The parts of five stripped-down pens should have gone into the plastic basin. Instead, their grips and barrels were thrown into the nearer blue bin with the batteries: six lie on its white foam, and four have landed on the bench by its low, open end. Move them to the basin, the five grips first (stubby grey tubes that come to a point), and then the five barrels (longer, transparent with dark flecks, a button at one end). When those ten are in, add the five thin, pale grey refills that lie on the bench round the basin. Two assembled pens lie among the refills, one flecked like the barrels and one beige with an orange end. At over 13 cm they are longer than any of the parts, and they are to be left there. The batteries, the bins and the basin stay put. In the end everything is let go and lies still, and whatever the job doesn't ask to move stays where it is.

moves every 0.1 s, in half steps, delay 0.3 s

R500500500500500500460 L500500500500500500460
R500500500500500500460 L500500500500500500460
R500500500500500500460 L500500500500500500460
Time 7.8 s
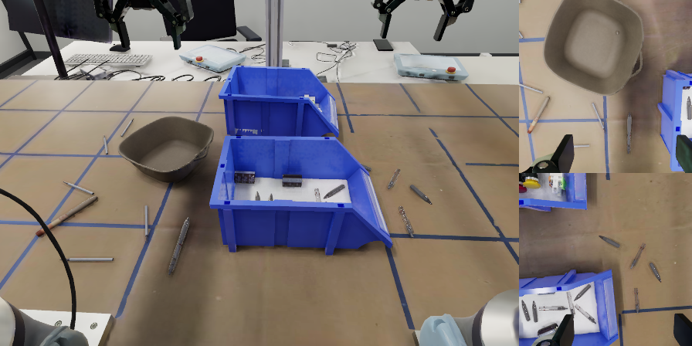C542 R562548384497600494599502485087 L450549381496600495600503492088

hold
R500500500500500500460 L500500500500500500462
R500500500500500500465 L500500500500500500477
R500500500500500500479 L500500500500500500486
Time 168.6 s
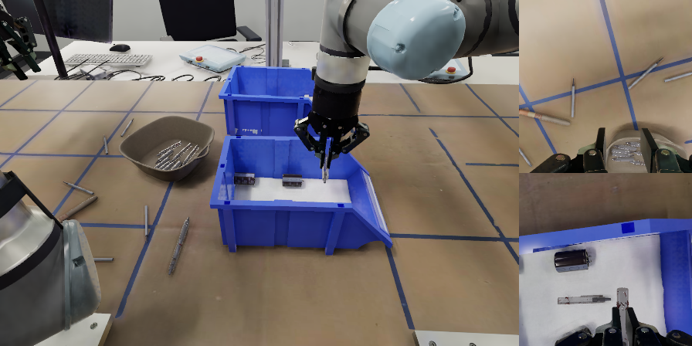C542 R527595358500600500599500483009 L371568406523597498531495595034

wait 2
R493496507
R471480528500504500491
R441458558500508500491
R403434587498514501491
R366414612498518501491
R337402620498522501491
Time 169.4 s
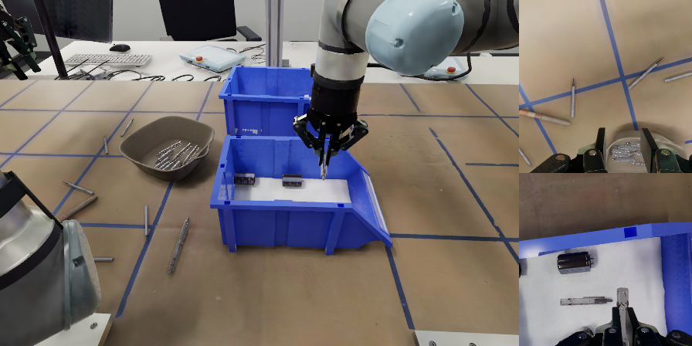C542 R525594360500600501598500482009 L371568406523597498531495595034

R319400615500524500491
R317406602499524498491
R332420582499520498491
R369440558499516498491
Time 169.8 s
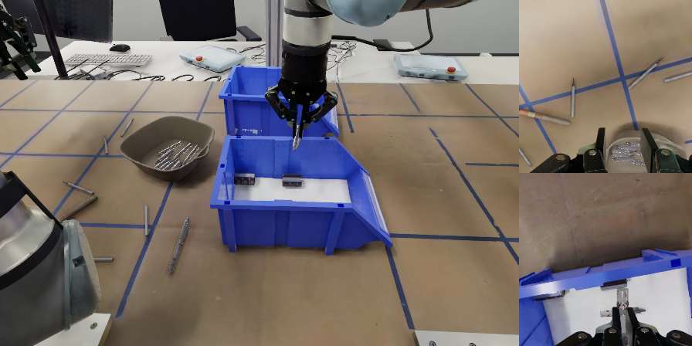C542 R511584372500600500597500476009 L371568406523597498531495595034

R411462534500510500491
R447480519500506500491
R473490510
R486498505
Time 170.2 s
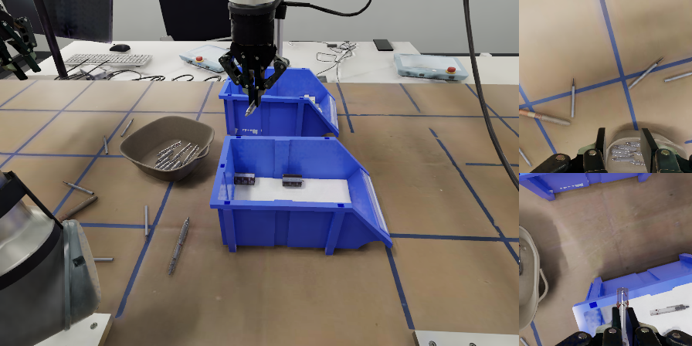C542 R492574383500600500595500467009 L371568406523597498531495595034

R494500502
hold
hold
hold
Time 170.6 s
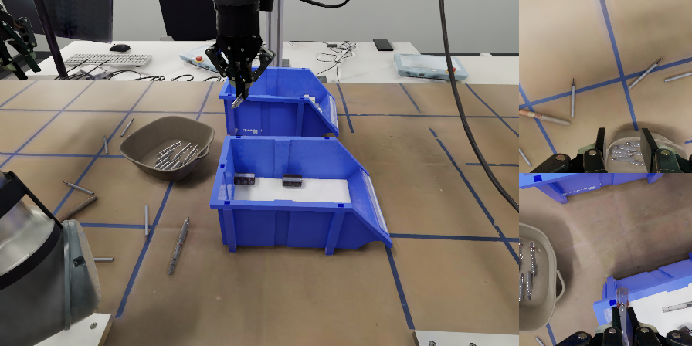C542 R487572385500600500594500466009 L371568406523597498531495595034

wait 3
R491508509
R468530531500504500491
R430566563500510500491
R389608595500514500491
R353654618500520500491
R377632596500516500491
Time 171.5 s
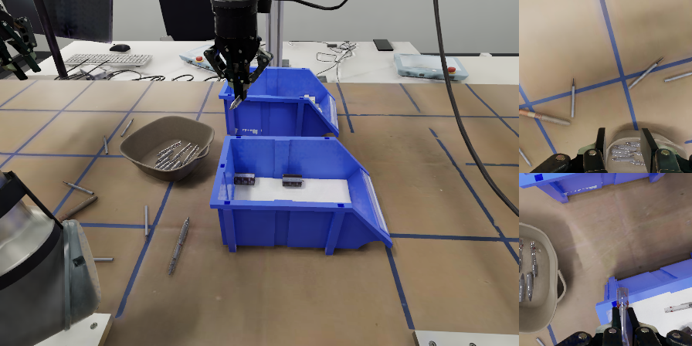C542 R485574386500600500594500465009 L371568406523597498531495595034

R363662597500518500491
R355684590500518500491
R384652569500516500491
R384666561500516500491
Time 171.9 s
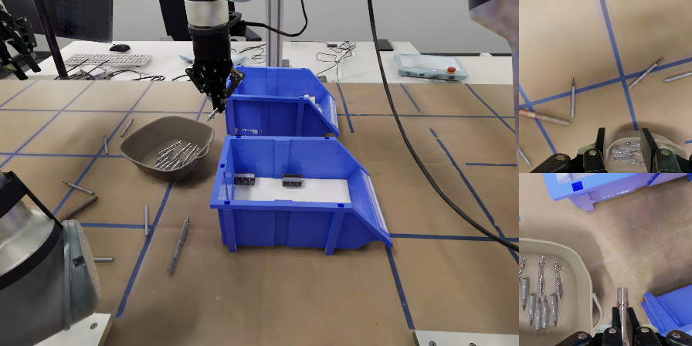C542 R471588398500600499591500459009 L371568406523597498531495595034

R395658549500514500491
R414636538501512502491
R439598524503508500491
R462562515
